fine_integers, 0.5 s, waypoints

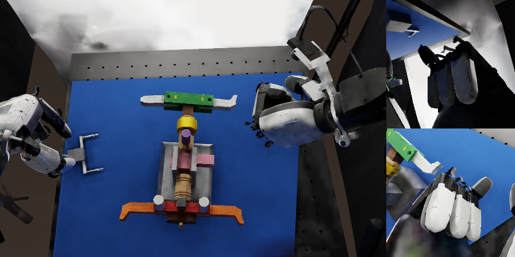R 564 -148 68, 59 -18 -79, 34 -82 45, 24, tips 46 99 66, 49 48 71, 27 75 4, 40 74 -11, 54 71 -26. L 467 235 50, 19 -82 -54, 98 22 0, 40, tips 29 -109 73, 29 -45 76, 13 -73 13, 26 -76 -3, 41 -77 -15. Camera 174 17 684, 46 -1 -89, -2 -100 0
56356,-14787,6847,25936,6809,7852,2357,4640,9871,6595,4902,4836,7118,2719,7474,356,4031,7443,-1081,5391,7107,-2572,46709,23467,4951,14049,17485,-7654,3950,2861,-10857,7273,2874,-4498,7572,1325,-7297,1349,2630,-7614,-258,4142,-7681,-1455

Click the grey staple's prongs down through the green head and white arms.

56344,-14779,6841,25934,6807,7854,2942,4641,9817,6585,4898,4925,7089,2718,7474,355,4030,7443,-1082,5390,7107,-2573,46536,23441,961,14187,17551,-7647,4124,2867,-10830,7268,2874,-4511,7568,1320,-7297,1343,2632,-7614,-255,4142,-7681,-1456
